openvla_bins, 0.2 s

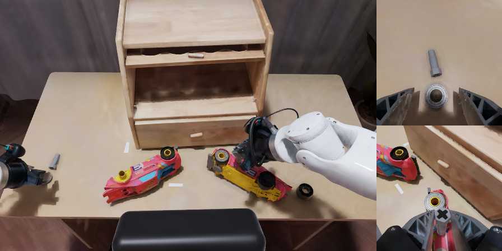R 139 68 796, -48 14 86, 62 -63 46, 19. L -446 140 872, 18 9 98, 94 27 -19, 55. Camera 853, 1 -58 -81

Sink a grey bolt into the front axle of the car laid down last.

128 128 128 128 128 128 0 127 129 128 128 127 128 166
